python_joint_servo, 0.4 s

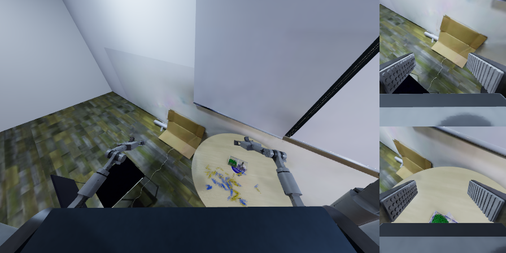R joints -98 96 111 -99 25 44 -13, 611 -426 261, 76 1 -65, 2 -100 0, 81. L joints 74 103 -93 -80 8 42 -19, 614 427 264, 76 -3 -65, -1 -100 3, 81. Torso joints 386. Base. Camera 59 -2 983, 71 0 -70, 0 -100 -1
right.servo_j([-1.703, 1.675, 1.942, -1.733, 0.444, 0.774, -0.224])
right.gripper.move(0.081)
left.servo_j([1.295, 1.802, -1.631, -1.394, 0.144, 0.742, -0.335])
left.gripper.move(0.081)
torso.move(0.386)
base.move(0.000, 0.000, 0.000)

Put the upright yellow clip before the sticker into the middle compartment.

base.move(0.019, 0.000, 0.021)
